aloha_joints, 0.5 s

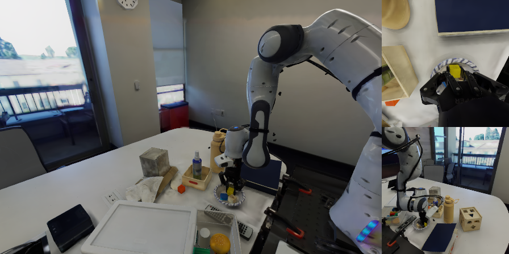R joints -19 49 0 -133 -38 181 -77, 421 -83 20, -1 0 -100, -100 -8 1, 37. Camera 163 539 625, 60 -72 -36, -77 -63 -2
[-0.327, 0.859, -0.003, -2.322, -0.665, 3.164, -1.339, 0.42]

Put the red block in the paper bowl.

[-0.315, 0.853, -0.017, -2.342, -0.677, 3.202, -1.321, 0.46]
